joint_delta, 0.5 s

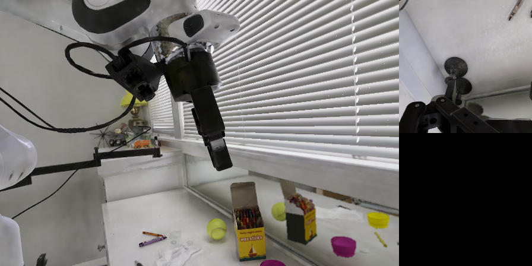R joints -15 -35 -5 -150 -14 129 3, 386 -176 315, 17 -21 -96, 27 95 -16, 89. Camera 259 -530 391, 26 96 -6, 96 -27 -9

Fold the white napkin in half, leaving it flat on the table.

R533475545487542452558500
